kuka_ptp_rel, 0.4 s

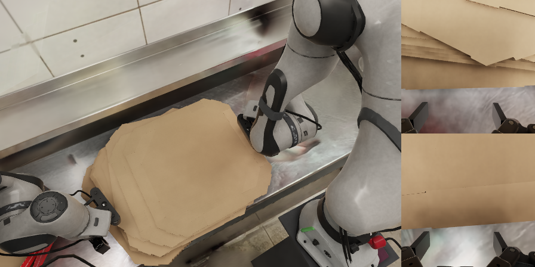R joints -4 36 -1 -157 -2 193 -90, 333 -340 15, 0 0 -100, 100 -7 0, 88. L joints 31 38 -16 -147 115 169 -23, 299 288 16, 1 0 -100, -97 -25 -1, 88. Camera 6 75 988, 42 -22 -88, -45 -89 0

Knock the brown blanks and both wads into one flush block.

R: PTP_REL {A1 6.24, A2 -0.08, A3 1.06, A4 0.39, A5 3.38, A6 -0.53, A7 4.35}
R: GRIP(88.4)
L: PTP_REL {A1 -2.18, A2 0.14, A3 -0.03, A4 0.77, A5 -5.13, A6 0.79, A7 3.12}
